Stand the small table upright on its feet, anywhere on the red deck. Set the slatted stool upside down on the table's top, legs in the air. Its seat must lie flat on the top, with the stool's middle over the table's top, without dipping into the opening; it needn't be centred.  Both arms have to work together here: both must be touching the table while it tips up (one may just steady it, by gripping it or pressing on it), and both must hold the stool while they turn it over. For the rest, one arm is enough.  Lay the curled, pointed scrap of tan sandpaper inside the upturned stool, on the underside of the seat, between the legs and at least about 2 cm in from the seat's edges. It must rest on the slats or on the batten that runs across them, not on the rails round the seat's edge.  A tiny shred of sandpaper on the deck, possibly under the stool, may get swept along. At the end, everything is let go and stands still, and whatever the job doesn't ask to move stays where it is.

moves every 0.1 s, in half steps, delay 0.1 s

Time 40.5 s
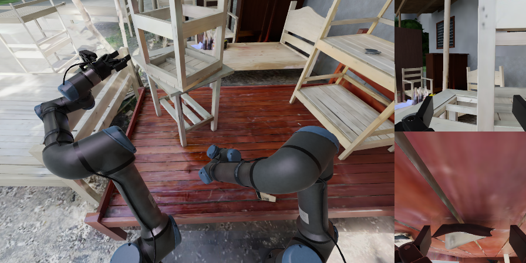C546 R575737379574566487518499598081 L411581461557483580581498442088

R500498500500500500460
R500500500500500500460
R500500500500500500460
R500500500500500500460
R500500500500500500460
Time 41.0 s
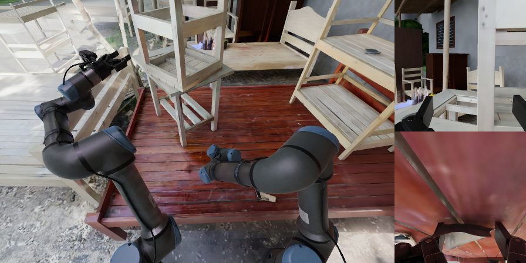C546 R575737379574566487518499598059 L411581461557483580581498442088

R498496500
R496492500
R488480501
R480470504
R467444508
R457424509
